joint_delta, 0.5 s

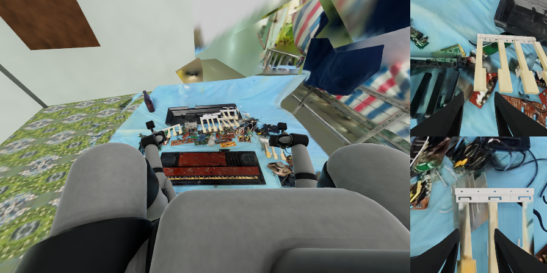R joints 7 20 19 -110 20 61 -1, 545 -387 102, 64 -14 -75, -21 -98 0, 39. L joints 3 2 22 -100 12 48 0, 602 359 99, 76 17 -63, 35 -92 17, 35. Torso joints 600. Base. Camera 62 59 662, 69 -1 -72, -1 -100 0

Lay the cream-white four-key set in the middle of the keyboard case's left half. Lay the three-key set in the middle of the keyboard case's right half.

R500500500500500500500501 L500500500500500500500501 B513489483
